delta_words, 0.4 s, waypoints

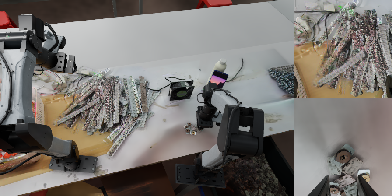R 287 798 402, 0 100 0, -11 0 -99, 31. L -319 519 501, 4 87 49, 100 0 -9, 98. Camera 842, 2 82 57, 100 -3 0

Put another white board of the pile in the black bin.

R left 41 up 5 away 21 cw 5 open 1 L right 0
